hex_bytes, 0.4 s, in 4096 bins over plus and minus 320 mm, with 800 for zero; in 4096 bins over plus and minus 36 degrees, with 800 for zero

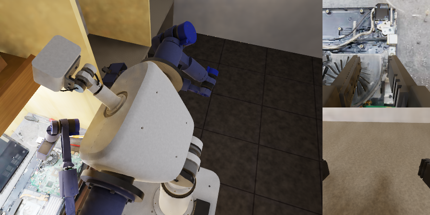R -355 993 884, -88 37 30, 31 -2 95, 82. L -537 1001 428, -46 88 7, 24 5 97, 24. Camera 1058, 0 83 55, 100 0 0

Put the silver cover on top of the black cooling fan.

8008008008008008000007FC8087F97DA80480AB37
